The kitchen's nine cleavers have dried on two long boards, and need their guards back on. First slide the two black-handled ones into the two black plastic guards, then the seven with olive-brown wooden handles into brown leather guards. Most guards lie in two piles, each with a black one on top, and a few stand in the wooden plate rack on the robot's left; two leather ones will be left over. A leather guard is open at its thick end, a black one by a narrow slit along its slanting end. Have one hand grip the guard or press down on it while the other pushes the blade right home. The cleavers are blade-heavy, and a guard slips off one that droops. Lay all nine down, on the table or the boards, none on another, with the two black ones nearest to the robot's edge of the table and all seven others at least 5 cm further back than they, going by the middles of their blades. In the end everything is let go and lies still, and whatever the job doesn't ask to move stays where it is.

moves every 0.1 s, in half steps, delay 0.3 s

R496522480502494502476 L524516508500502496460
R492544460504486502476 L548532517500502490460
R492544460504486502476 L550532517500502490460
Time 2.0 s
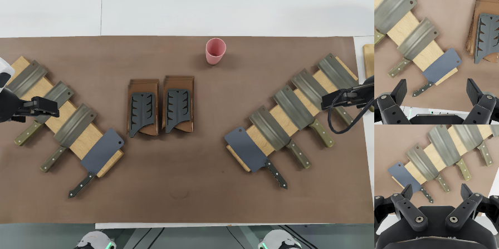C583 R598635278501600495600499505087e600583163 L403636271503600496599497515087e397582155

R487550440508482502492 L564540521500504488460
R485552426510478504500 L574544525500504484460
R483560414512476504500 L586546527500502482460
R481566406512474504500 L590550529500502482469
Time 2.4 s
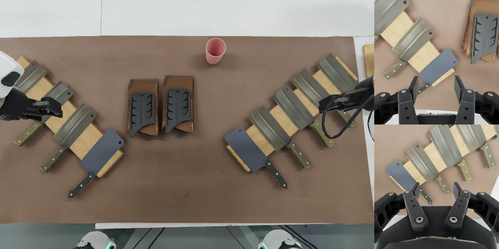C583 R597642276501600496599499511064e601582159 L409641273507600495599494513038e397583157

R481570402512474506500 L590552529500502482484
R481570402512474506500 L590552529500502482495
R485548424510480504500 L566536519500500486500
R483548426510480506500 L566534519500500486500
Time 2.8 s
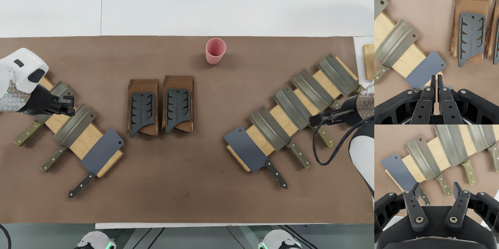C583 R595652266500600500598500522064e602580148 L421648277515599494598486510000e398584161

R483552428510478506500 L572534521500500484500
R479562422512476506500 L582540525500502482500
R483546436510482506500 L566532519500502486500
R481546430510482508500 L568536521500502486500
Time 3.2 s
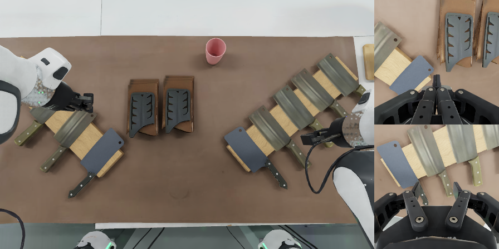C583 R594659259499600502595500530064e603580139 L428654280520598493598481509000e399585165

R481546428512478508500 L572536525500502484500
R477556422512476508500 L582540529502502482500
R481542434510482508500 L564530523502502486500
R481542432510482508500 L568532525500504486500
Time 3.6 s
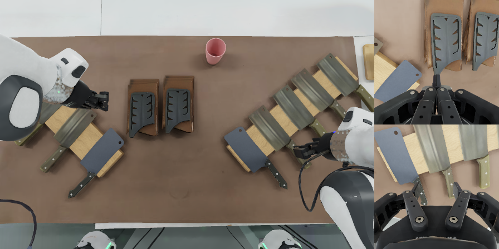C583 R592668252498600504592500538064e604581131 L438660282526596491596475508000e400587169

R479544432512480510500 L574534527500504484500
R477554426512476510500 L584536533502506482500
R477556424512476510500 L590542537502506480500
R479554424512478510500 L592544539502506480500
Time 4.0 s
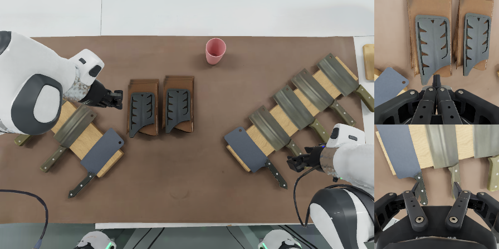C583 R590678243497600507588499548064e605582123 L448667285532594490595469507000e402589175

R479550428512478512500 L592544541500506480500
R479546438512482512500 L592544541500508480500
R479546448512484510500 L595542543502508480500
R479542456510486510500 L591540543502506480500
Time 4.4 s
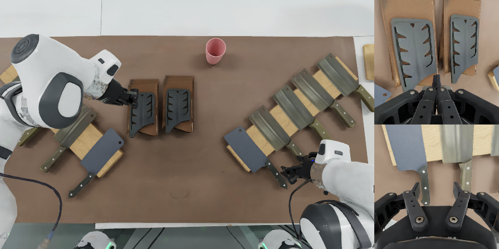C583 R588688235495599509582499557064e607584117 L460675289539591489592461506000e404593181

R480542468508490508500 L592540541502506480500
R482540480508492508500 L592540541502506478500
R484530486506494508500 L578530537502506482500
R484526492504496508500 L570528535502504482500
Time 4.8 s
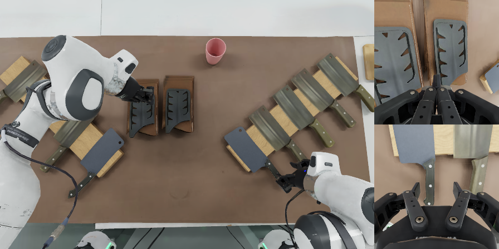C583 R587695230493599511580499561064e609586114 L470681292545588487589455504000e406597188

R486520496504498508500 L564524533502504484500
R486520498502498506500 L558520531502504484500
R488514498502498506500 L544510525502502488500
R488510498500496506500 L540510524504502490500
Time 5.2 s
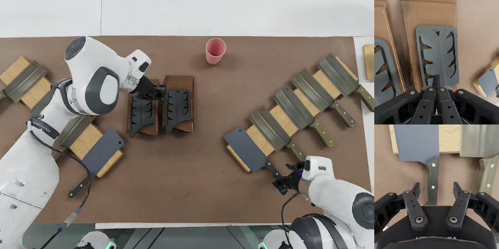C583 R587699229492599513579498561064e609585114 L480687296550585486586449503000e408602194

R488506500500496506500 L538508522504502490500
R488504500502498506500 L538506518504502490500
R488502500502498506500 L536506518504502490500
R488502500502498506500 L530506516504502490500
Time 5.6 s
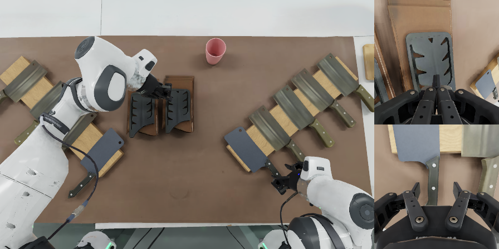C583 R586701229492599513579498562064e609585115 L484691297553584485585447502000e409606197

R488502498500498506500 L528506516504502492500
R488502498500498506500 L528506516502502492500
R488502498500498506500 L530506516502502492500
R488502498500498506500 L528504516502500492500
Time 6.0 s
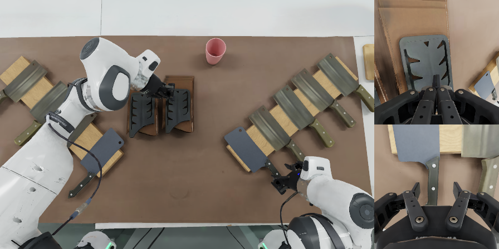C583 R586701229492599513579498561064e609585115 L486693298554583484584446501000e410608199

R488502498500498506500 L524500514504500492500
R492502498 L520496514504500492500
R496502500 L518494512504500494500
L518492510504500494500
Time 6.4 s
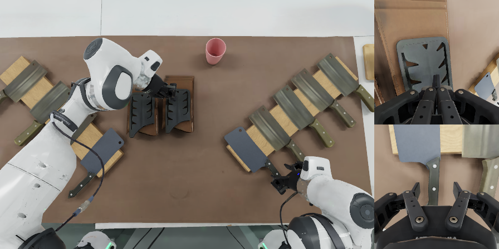C583 R586701229490599513579499562064e610585115 L488695299555582484583445502000e410609200

L516492510504500494500
L516492510504500494500
L516492510502502494500
L516492510502502494500
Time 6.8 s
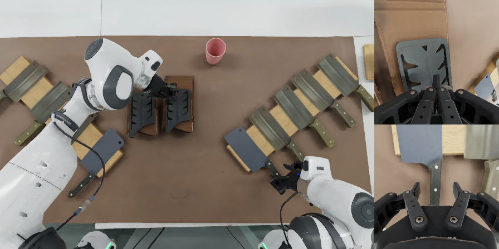C583 R585701229489599513579500562064e610585115 L488695299555582484583445501000e410609200

L516494510502502494500
L516494508502502494500
L516494508502502494500
L516494506502502494500
L516494506502502494500
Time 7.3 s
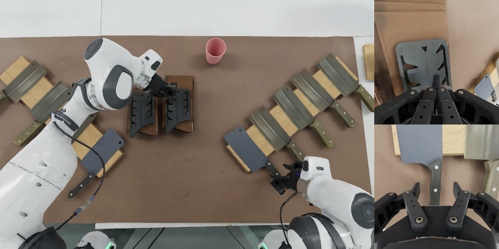C583 R585701229489599513578500562064e610585115 L488695299555582485583444501000e410610200

L516494506502502494500
L516494506502502494500
L516494506502502494500
L514494506
L510496506
L506498506
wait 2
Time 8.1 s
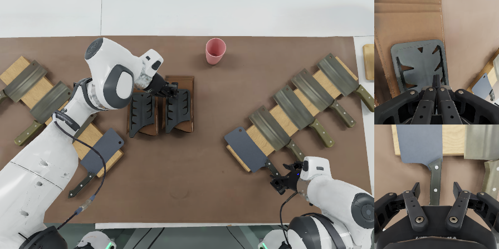C583 R585701229489599513578500562064e610585115 L490694300557581485582443500000e411610201

hold
hold
hold
R498512500
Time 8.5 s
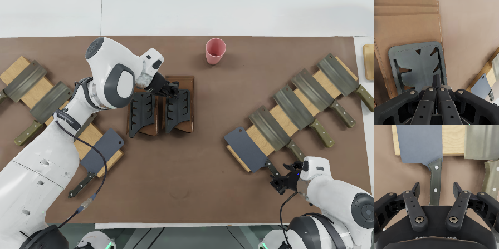C583 R585701229489598513578500562064e610585115 L490694300557581485582442500000e411611201

R496524502
R496524502
R498528504
R498526504
R498522504
R498522504
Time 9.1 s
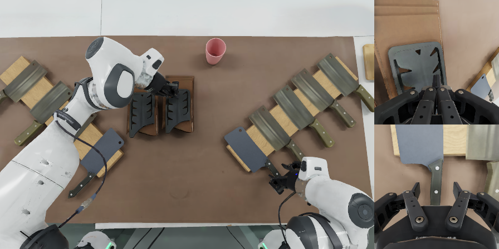C583 R584704229489598514578500562064e610584117 L490694300557581485582442500000e411611201

R498520504
R498520504
R498520504
R498520502
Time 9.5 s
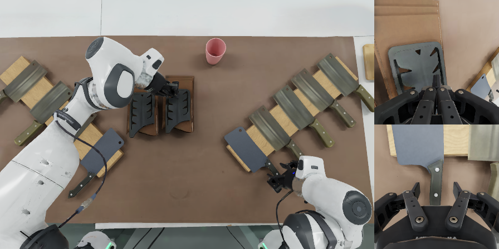C583 R584707230489598514578500562064e609583121 L490694300557581485582442500000e411611201

R498514502
R498508502
R500504502
hold
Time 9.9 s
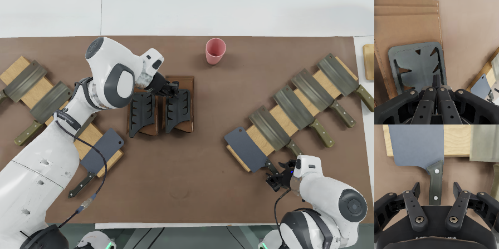C583 R584710230489598514579500562064e609583123 L490694300557581485582442500000e411611201

hold
R500500502500498500460
R498500502500498500460
R498500500500500500460
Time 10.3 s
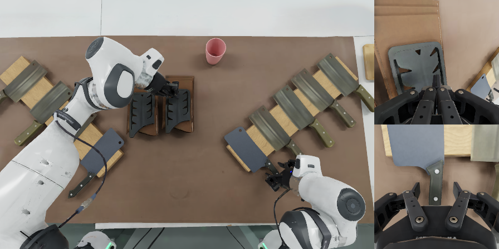C583 R584710230489598513578500562063e609582124 L490694300557581485582442500000e411611201

R498500500500500500460
R500500500500500500470
R500500500500500500477
R500500500500500500477
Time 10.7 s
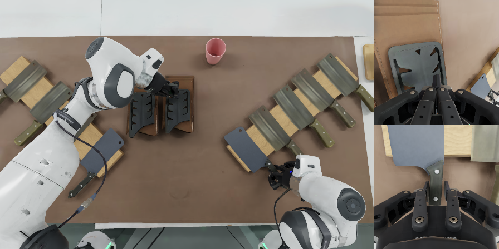C583 R584710230489598513578500562024e609582124 L490694300557581485582442500000e411611201

R500500500500500500477
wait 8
R498480500 L500486498
R498458500 L500474498
R478438494498506498490 L500486500
R458416487498510498490 L500504500
R442404483500516498490 L500522498
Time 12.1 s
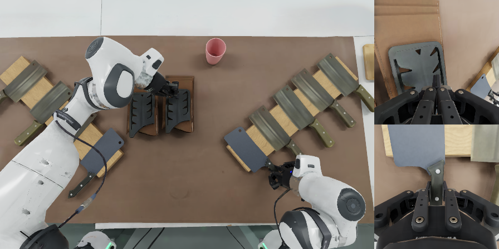C583 R584709230489599513578501562023e609583123 L490693300557581485582442500000e411610201

R428404475500520498490 L500532498
R424412469500522498490 L500538498
R422420467498524498490 L500540502
R442438475500520498490 L502534504
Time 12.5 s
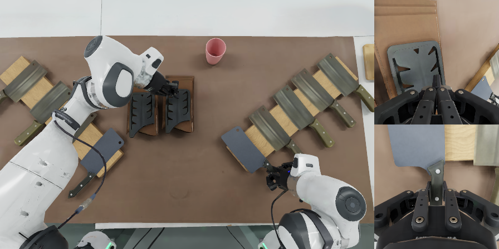C583 R577701229490599510581502559023e609584119 L490693300557581484582442500000e411610201

R444440475500520498490 L502534506
R442438475498522496490 L502534504
R432432471498526496490 L502536504
R444438477500522496490 L502530504
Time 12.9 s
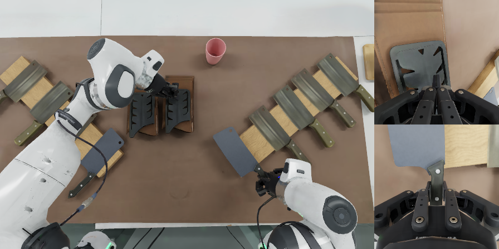C583 R565693225491599509586503552023e609585114 L490697300557581483582442500000e411612202

R442438475500522496490 L502530504
R440438473498522496490 L502528504
R432434471498524496490 L502530504
R446442477498520496490 L504526504
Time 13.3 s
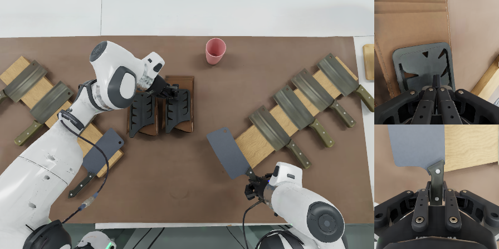C583 R555687221493599507590503544023e608586113 L490700300557581483582442500000e411613202

R440450477498522496490 L504522504
R434456475496524496490 L502520504
R422458471496528496490 L502520504
R434466479496522496490 L502520504
